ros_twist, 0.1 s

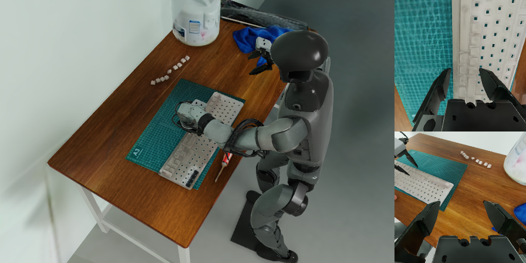R 234 -275 124, 73 33 -60, 37 -93 -5, 82. L 342 41 24, -1 -26 -96, -100 8 -1, 55. Camera -23 787 1185, 25 -53 -81, -91 -41 -1

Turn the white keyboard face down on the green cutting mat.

right_twist: {linear: {x: 0.000, y: 0.000, z: 0.000}, angular: {x: 0.00, y: 0.00, z: 0.00}}
right_gripper: {position: 0.082}
left_twist: {linear: {x: 0.000, y: 0.000, z: 0.000}, angular: {x: 0.00, y: 0.00, z: 0.00}}
left_gripper: {position: 0.050}
